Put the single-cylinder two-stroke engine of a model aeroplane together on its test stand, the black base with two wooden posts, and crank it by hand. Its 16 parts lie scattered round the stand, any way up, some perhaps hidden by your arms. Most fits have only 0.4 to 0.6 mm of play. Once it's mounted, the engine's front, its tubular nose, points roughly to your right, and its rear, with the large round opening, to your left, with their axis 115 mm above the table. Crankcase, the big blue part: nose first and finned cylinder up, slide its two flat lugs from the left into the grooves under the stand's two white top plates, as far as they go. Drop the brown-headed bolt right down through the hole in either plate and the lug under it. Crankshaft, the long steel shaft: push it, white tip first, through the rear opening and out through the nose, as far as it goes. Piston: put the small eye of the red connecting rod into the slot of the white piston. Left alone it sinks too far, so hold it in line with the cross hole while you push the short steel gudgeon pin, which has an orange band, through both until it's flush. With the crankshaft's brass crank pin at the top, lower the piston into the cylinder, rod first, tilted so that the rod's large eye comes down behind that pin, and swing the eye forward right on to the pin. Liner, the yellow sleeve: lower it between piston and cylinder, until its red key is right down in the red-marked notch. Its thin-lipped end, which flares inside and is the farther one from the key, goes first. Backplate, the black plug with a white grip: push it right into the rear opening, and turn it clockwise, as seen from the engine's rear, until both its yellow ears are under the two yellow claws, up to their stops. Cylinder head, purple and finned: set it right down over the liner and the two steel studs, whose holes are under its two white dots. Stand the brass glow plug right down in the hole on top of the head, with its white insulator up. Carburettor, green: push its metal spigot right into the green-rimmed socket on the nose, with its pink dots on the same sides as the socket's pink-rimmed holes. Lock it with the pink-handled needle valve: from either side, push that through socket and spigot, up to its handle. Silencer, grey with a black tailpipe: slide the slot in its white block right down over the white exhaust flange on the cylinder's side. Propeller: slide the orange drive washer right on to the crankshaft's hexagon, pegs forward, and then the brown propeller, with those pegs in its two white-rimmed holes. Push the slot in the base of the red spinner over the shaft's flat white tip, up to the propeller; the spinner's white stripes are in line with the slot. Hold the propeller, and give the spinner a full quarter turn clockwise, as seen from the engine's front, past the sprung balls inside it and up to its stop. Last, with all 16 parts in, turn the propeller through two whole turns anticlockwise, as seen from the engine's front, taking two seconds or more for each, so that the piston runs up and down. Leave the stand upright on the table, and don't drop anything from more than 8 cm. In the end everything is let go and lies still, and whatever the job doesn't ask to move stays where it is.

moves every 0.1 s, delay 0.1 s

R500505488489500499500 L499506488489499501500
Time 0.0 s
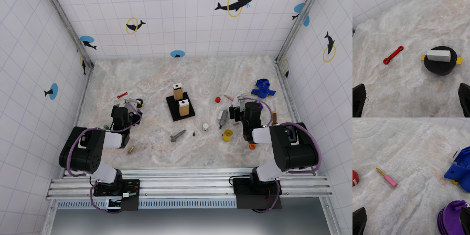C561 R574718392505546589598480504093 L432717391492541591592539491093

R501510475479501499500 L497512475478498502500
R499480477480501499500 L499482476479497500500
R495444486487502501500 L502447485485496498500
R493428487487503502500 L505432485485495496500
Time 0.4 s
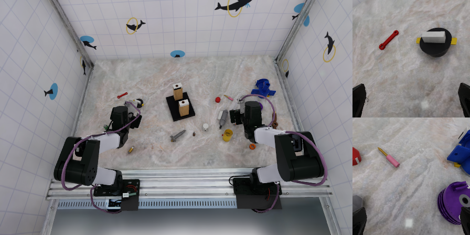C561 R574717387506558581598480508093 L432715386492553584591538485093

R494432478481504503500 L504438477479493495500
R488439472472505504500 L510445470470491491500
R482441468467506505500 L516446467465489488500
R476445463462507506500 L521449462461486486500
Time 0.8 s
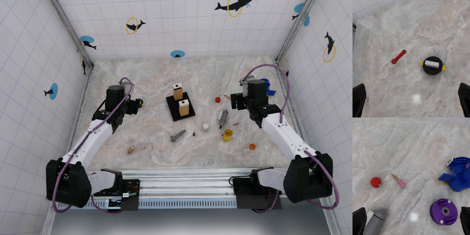C561 R568688388502565576598486510093 L437687387494561579595528485093

R476458456457509505500 L522461455456484486500
R478467452459510504500 L521471450457484487500
R477466450464509503500 L520470448462483488500
R483471456474508503500 L515474454472486490500
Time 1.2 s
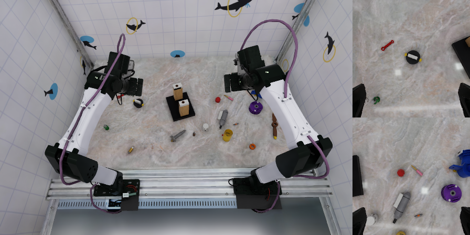C561 R556667385499584555600496509093 L446665385497581559599510491093

R489476464482506502500 L510479462480489492500
R499492470486505500500 L502495469484492496500
R502500478489504500500 L500503476488495498500
R503504483492503499500 L499507482490497500500
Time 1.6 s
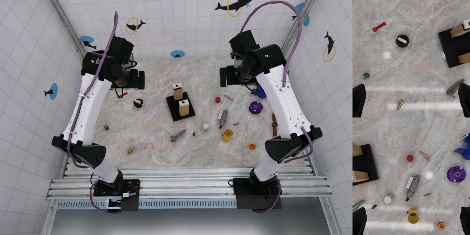C561 R551658379499590544600499505093 L450657378499588547600501500093

R502502488494502500500 L500504487493498500500
R501500492496501500500 L501503490495499500500
R500499494 L501501492496500500500
R500499495 L501500494
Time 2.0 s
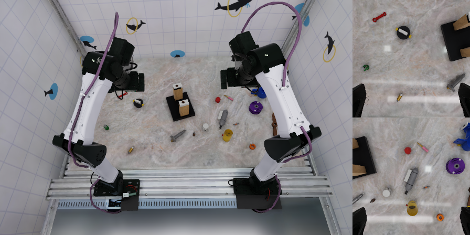C561 R552658376500592539600499503093 L450658376498591542600501502093

R500500496 L500500496
R500501497 L500501498
R501501498 L500501499
R501501498
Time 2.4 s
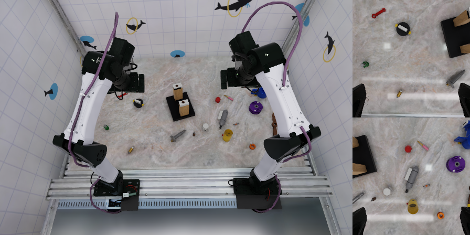C561 R552658376500592539600499503093 L450658374498591541600501502093

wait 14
R505505512501500500500
R509509526
R519521542501501500488
R528531558501502499488
R535536566502502500485
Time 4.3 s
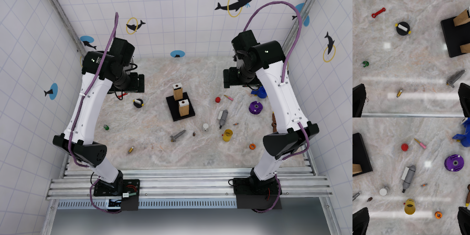C561 R556663379502594533600498501085 L450658374498591540600501502093

R538537571505501500491
R543538568506501501487
R547539565507500501491
R551539561508500501488
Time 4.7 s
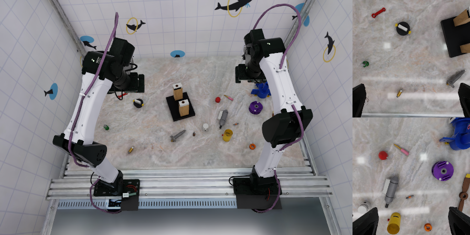C561 R571677393505597526600496495067 L450658374498591540600501502093

R554540558508500500492
R557542552508500500488
R559543548508500500491
R559544539507501500489
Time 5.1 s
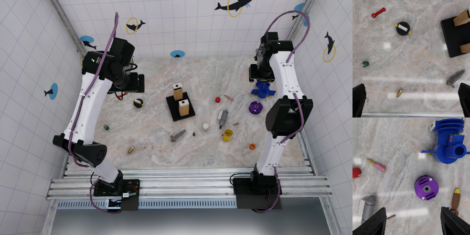C561 R588691404505597522600497491052 L450658374498591540600501502093

R558543534507501500493
R547536527506500500493
R537529524507500500500
R522517522508499499500
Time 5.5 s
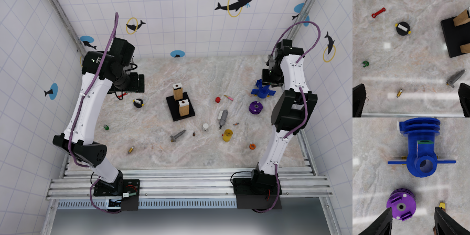C561 R605704407504598519599499487041 L450658374499591540600501502093

R512509520508498499500
R508504520508498499500
R508504519508499499500
R508504519507499499500
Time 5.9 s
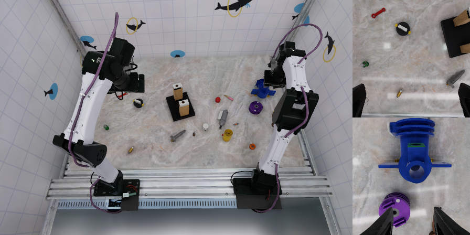C561 R607706408503598519599499487040 L450658374499591541600501502093

R508504519507499499500
R508504517507500499500
R507500514506500498500
R505497511506500498500
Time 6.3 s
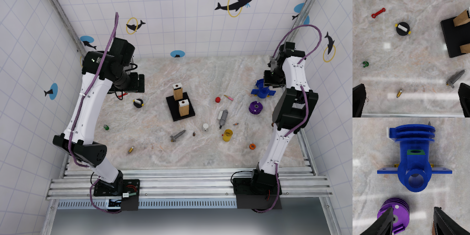C561 R608708410503598521599500488040 L450658374499591541600501502093

R502498507504500499500
R501499503
R500498501
R500497500
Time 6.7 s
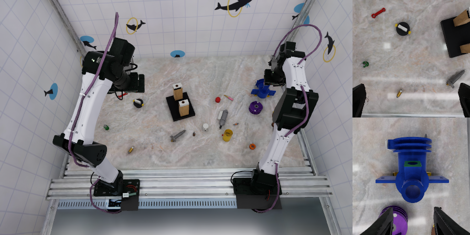C561 R609708413504597525599499488040 L450658374499591541600501502093

R500497499
R500498499
R500498499
R500498499
R500497499
R500497499
R500498499
R500498499
R500498499
R500498499
R499498499
R499498499
R500508505
R501517509502501499500
R502523512
R502528512
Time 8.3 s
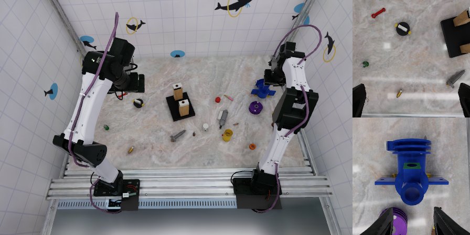C561 R609709413504597526599499488040 L450658374499591541600501502093

R502525512
R501526511
R500526509
R500525508498501500500
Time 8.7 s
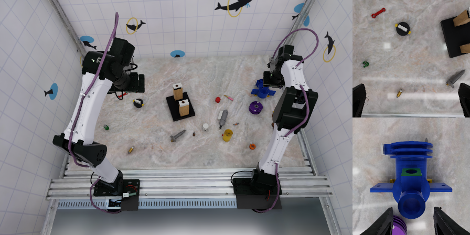C561 R609713415505596528599499488040 L450658374499591541600501502093

R500525507
R499526505497501501500
R499525505
R499523505
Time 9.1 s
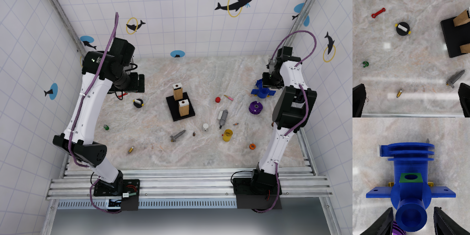C561 R610716415504596528599499488040 L450658374499591541600501502093

R499521504
R499519503
R498518503
R498518503
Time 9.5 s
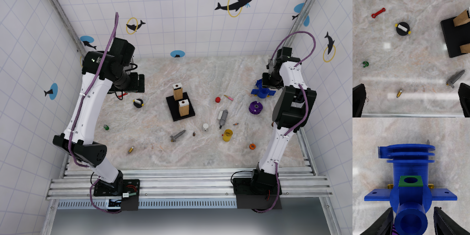C561 R610717416505596528599499488040 L450658374499591541600501502093

R498516502
R498510501
R499502501
R499498501
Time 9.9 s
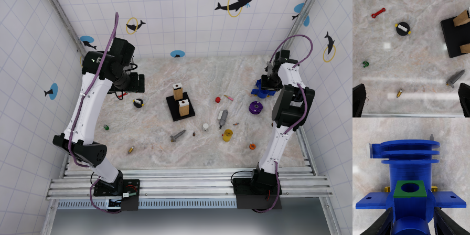C561 R610722416504597525599499487040 L450658374499591541600501502093

R500498501
hold
hold
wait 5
R500499500500500499460
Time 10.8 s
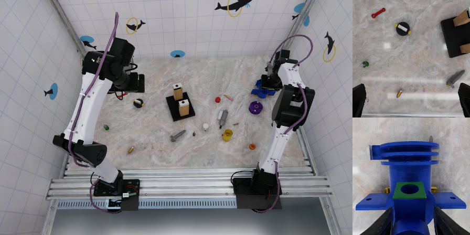C561 R610722416504597526599500487040 L450658374499591541600501502093

R500498500500500499460
R501499500500500499476
R501499500500500499475
R501499500500500499475
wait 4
R501481500
R500464500
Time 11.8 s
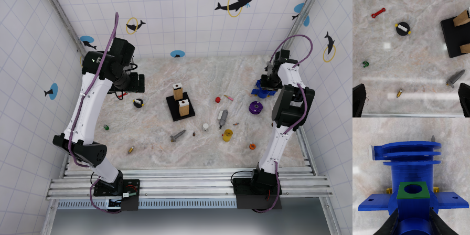C561 R609722416504597526599500487026 L450658374499591541600501502093

R500464500
R500472503
R498486500
R497491498
